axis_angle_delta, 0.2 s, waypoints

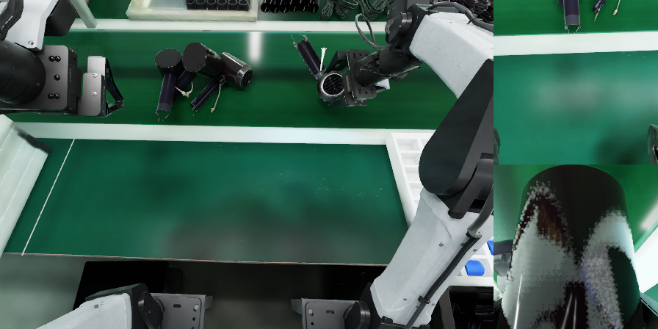R 496 -181 119, 34 46 -82, -87 -18 -46, 74. L 278 245 313, 45 -1 -89, -1 -100 0, 98. Camera 55 5 571, 45 3 -89, 3 -100 -1

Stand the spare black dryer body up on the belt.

right position: 1.8 -2.5 -0.8; rotation: 0.49 0.59 -0.64 22.6; gripper: 3.3
left position: 0.0 0.0 0.0
